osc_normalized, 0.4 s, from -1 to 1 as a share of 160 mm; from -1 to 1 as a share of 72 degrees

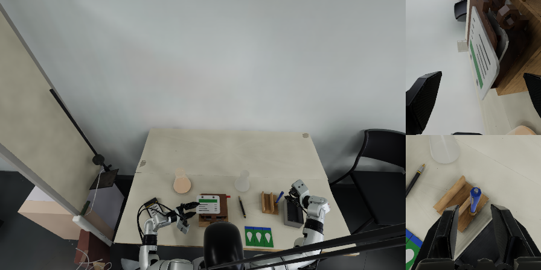R 324 -353 169, 61 36 -70, 51 -86 0, 32. L 278 96 130, 40 -88 -26, -11 24 -97, 83. Camera -116 59 1077, 68 0 -73, -1 -100 -1

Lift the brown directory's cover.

[0.000, 0.000, 0.000, 0.000, 0.000, 0.000, 0.22, 0.003, 0.000, 0.000, 0.000, 0.000, 0.000, -1.00]
